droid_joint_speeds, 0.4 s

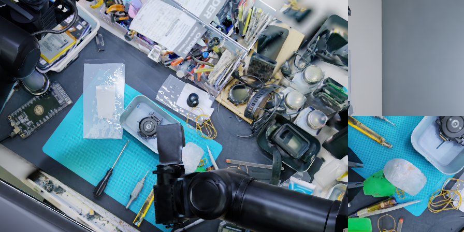R joints -72 -36 121 -120 -130 23 -72, 215 -119 63, 8 -14 -99, 55 -82 16, 22. L joints 0 10 0 -117 10 43 -6, 558 228 230, 94 -15 -30, -15 -99 2, 107. Camera 214 -90 1010, 14 8 -99, 49 -87 0

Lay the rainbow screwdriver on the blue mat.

[-0.25, 0.04, 0.26, 0.03, 0.58, 0.57, 0.30, 0.79, 0.00, 0.00, 0.00, 0.00, 0.00, 0.00, 0.00, 0.00]
